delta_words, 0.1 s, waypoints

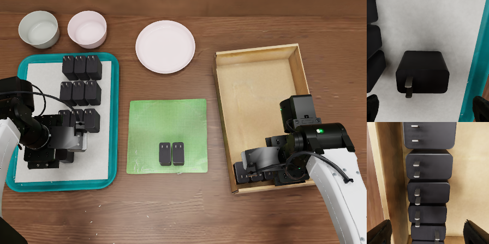R 234 746 113, 1 100 -1, -12 1 99, 63. L -320 774 160, -1 100 -2, 4 -2 -100, 82. Camera 877, 1 96 28, 100 -1 0

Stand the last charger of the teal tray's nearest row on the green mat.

R right 1 near 1 tipaway 0 close 1 L down 6 away 2 tipaway 0 open 1
